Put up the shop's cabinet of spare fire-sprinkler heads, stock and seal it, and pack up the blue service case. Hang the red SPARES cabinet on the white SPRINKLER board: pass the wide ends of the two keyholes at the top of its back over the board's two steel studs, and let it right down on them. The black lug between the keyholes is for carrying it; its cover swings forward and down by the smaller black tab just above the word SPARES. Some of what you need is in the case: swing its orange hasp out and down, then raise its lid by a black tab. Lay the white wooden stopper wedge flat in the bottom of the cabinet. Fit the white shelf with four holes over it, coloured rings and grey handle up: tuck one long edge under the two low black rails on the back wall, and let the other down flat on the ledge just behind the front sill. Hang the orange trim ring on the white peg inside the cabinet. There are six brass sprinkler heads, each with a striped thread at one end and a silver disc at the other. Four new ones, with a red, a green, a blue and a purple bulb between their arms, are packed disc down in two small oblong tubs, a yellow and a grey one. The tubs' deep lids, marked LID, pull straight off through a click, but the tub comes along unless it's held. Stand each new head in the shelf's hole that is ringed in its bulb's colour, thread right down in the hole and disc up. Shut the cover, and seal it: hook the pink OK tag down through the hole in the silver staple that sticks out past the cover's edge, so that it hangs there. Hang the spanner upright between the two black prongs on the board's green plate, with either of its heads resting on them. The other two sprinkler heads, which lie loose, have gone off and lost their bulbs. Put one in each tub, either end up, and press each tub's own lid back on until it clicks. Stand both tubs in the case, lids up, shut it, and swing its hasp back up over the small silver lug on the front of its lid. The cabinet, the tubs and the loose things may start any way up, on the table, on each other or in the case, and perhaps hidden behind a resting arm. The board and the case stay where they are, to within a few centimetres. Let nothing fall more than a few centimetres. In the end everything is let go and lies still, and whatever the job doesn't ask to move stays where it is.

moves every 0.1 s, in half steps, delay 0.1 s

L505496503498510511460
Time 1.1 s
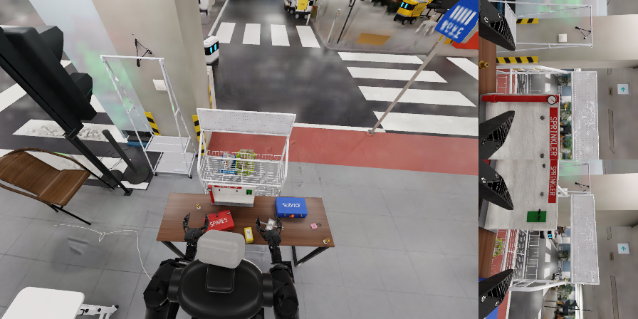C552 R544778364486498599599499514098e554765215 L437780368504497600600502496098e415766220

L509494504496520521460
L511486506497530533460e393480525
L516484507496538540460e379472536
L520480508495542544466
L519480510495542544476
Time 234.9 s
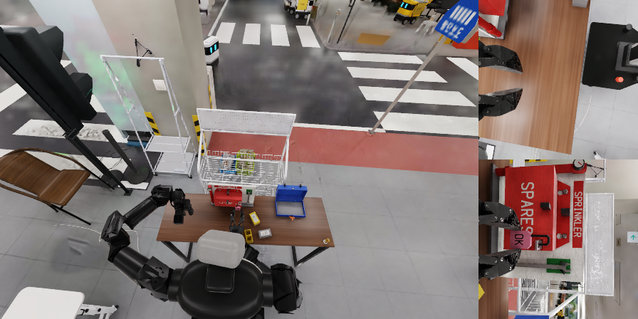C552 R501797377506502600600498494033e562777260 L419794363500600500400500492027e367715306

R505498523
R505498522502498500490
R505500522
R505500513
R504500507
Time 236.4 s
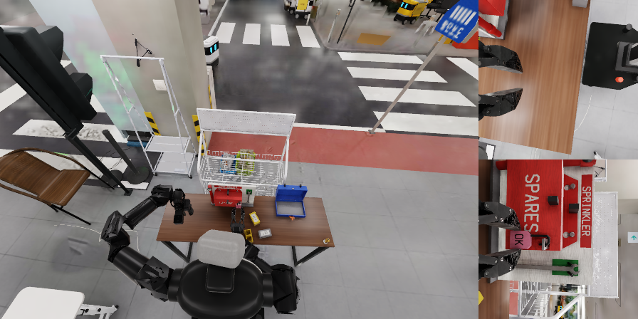C552 R502802382505501600600498495033e560777264 L419794363500600500400500492027e367715306

hold
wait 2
R500500500500500500514
R500500500500500500514
R500500500500500500512
R500500500500500500506
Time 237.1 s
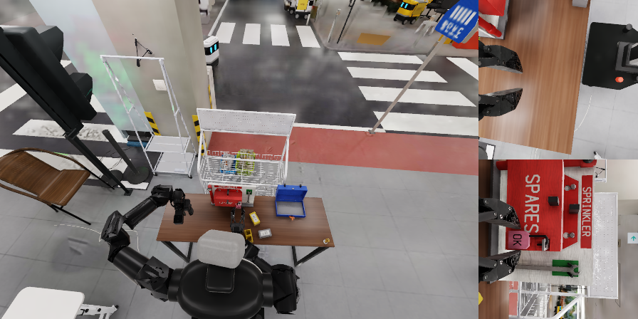C552 R502802383505501600600498495042e561777265 L419794363500600500400500492027e367715306

hold
hold
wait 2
R500500482
R498500462
R494502452
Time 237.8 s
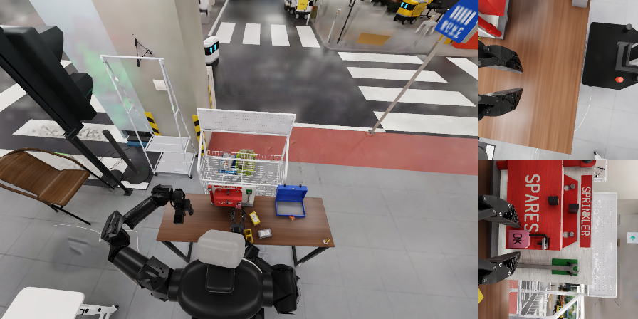C552 R502802381505500600600498495045e561777264 L419794363500600500400500492027e367715306

R494502454
R497502474
R498502490
hold
hold
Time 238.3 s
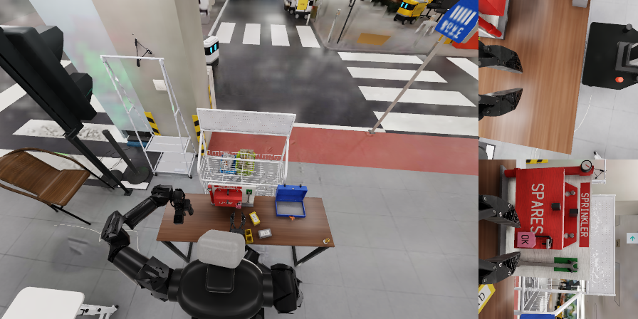C552 R502802374505501600600498495045e564777260 L419794363500600500400500492027e367715306

R537488500495508503488
R573478505489514508488
R610464510488522511491
R627458510486526511500
R635454511484526512500
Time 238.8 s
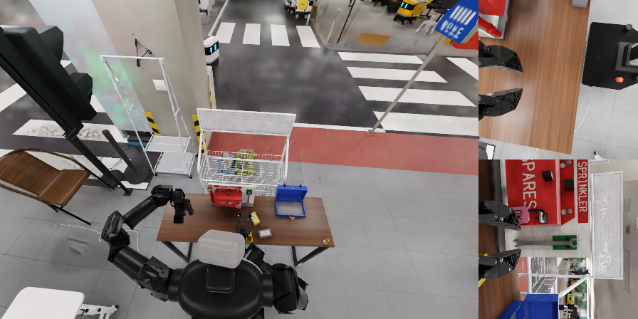C552 R518799375516510598599502483035e571774257 L419794363500600500400500492027e367715306

R635452509484526512500e545476472
R637458500486528511500e540476467
R638468487484528513500
R640482475484528512500
R638486465486528511500
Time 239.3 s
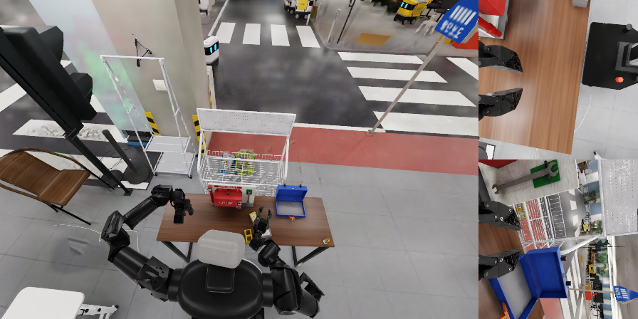C552 R552791375537528589591509459035e583767251 L419794363500600500400500492027e367715306

R636496457484528512500
R638494457484528510500e531464455
R636494457484528510500e525468456
R637498453484528512500
R634504447484526510500
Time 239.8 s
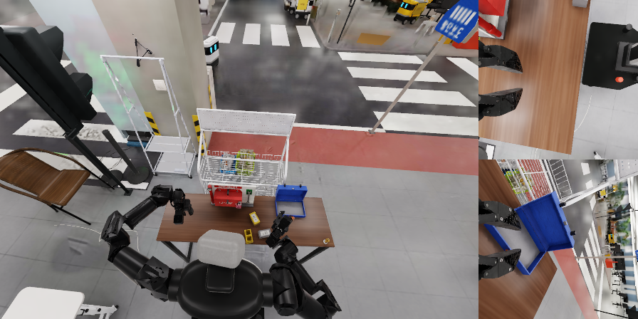C552 R586791364553546572577510437035e593758242 L419794363500600500400500492027e367715306

R633512441484526510500
R624526431484526510500e506470450
R621536424485526507500e495478446
R613548415486524509500
R611550413486524509500
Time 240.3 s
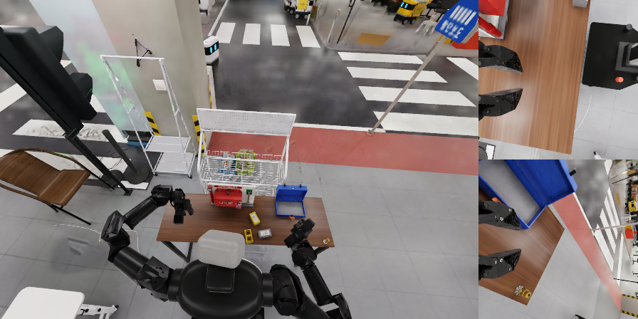C552 R613796350561559554562508422035e597749233 L419794363500600500400500492027e367715306

R611550413484524510500
R607548416483524508500
R590536432489520504500
R570530446491514506500
R537516470495508503500
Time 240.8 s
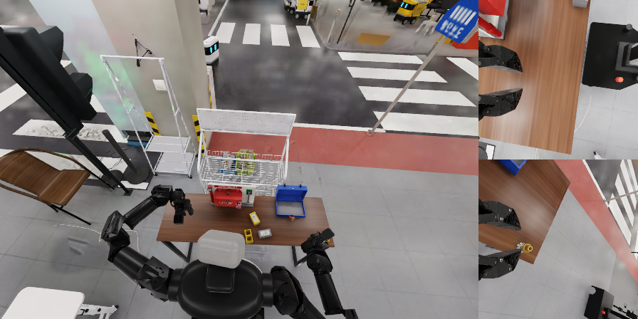C552 R640808330564570532544501410035e597744225 L419794363500600500400500492027e367715306

R516504488
hold
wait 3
R514514507
R526530515
R528532517
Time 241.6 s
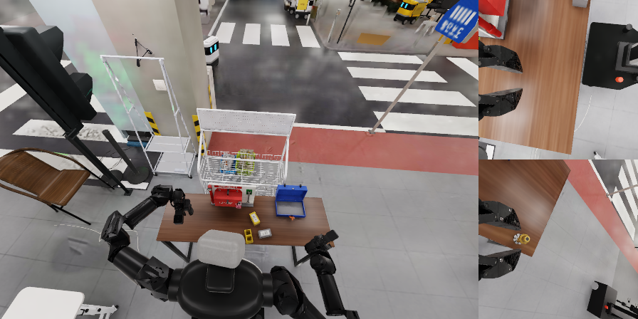C552 R645811328564571530542500409035e598744226 L419794363500600500400500492027e367715306

R523526514
R520520510
R518518508
R509510506
R503504504
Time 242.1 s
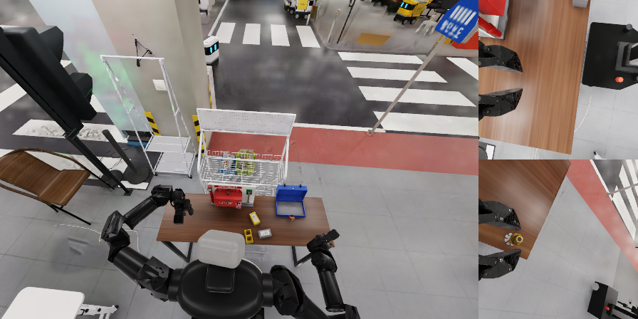C552 R650817330564571529542500409035e599745230 L419794363500600500400500492027e367715306

hold
hold
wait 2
R500500500500498500465
R500500500500498500465
R502500498500500500474
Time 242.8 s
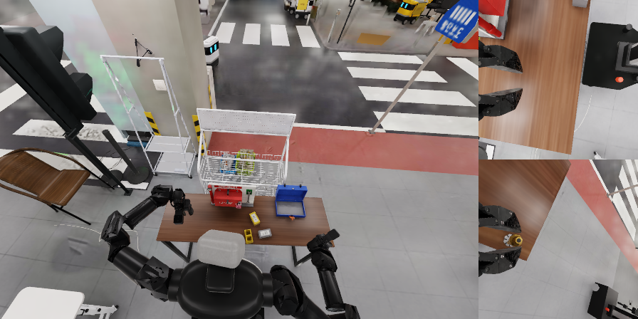C552 R650817331564571530542500409021e599745230 L419794363500600500400500492027e367715306

R500500498500500500485
R500500498500500500485
R500500498500500500485
R500476500
R500450500
R503458504
R503482504
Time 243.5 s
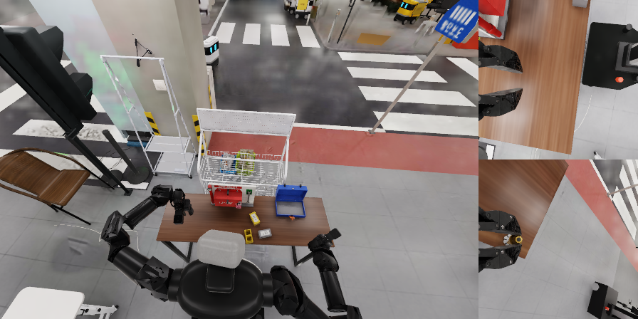C552 R650812331564571530542500409016e599744229 L419794363500600500400500492027e367715306

hold
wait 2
R464490503502490502490
R426482507507480503490
R389478509511470504490
R371476509511464504490
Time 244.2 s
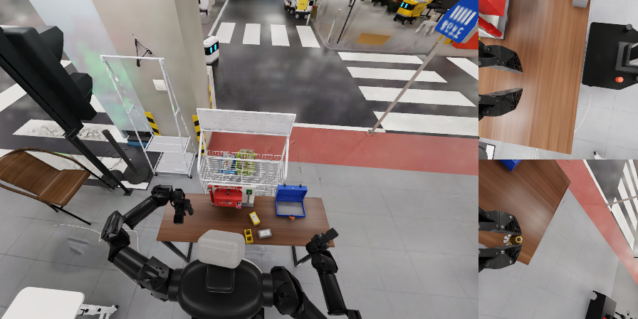C552 R641809332560570538551504414016e598742225 L419794363500600500400500492027e367715306

R360476507511462506490
R360476507511462506490
R362484506511462504490
R358490507511462504490
R356500506511462506490
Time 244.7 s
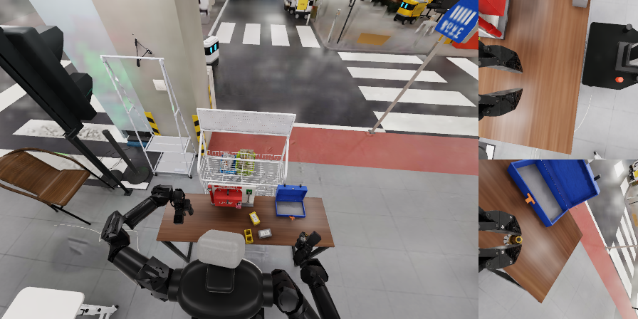C552 R607803335541566563576514437016e593737213 L419794363500600500400500492027e367715306

R357502508512460508490
R356504506510462508490
R358502505511462506490e486508493
R355504508511462506490e487516499
R357506508511462506490
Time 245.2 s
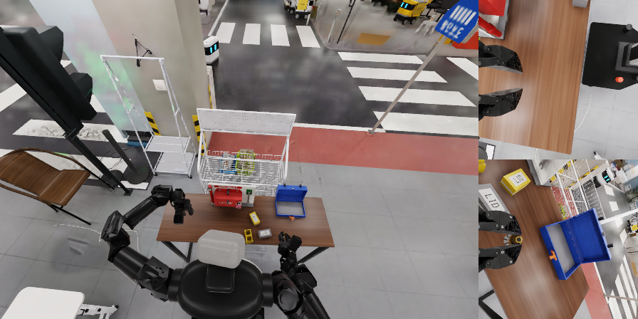C552 R572802338513559580592522469016e590736209 L419794363500600500400500492027e367715306

R355504510512460508490
R357508510512462508490
R361510511511464506490
R361508511511462506490
R388506509511468504490
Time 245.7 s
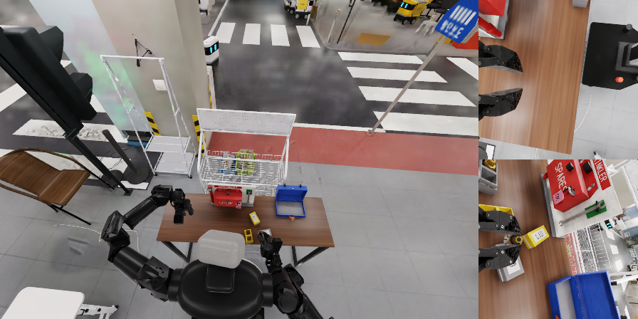C552 R536804340482550585596528504016e589743214 L419794363500600500400500492027e367715306

R412504508509476502490
R454502506504488501490
R482500504
hold
hold
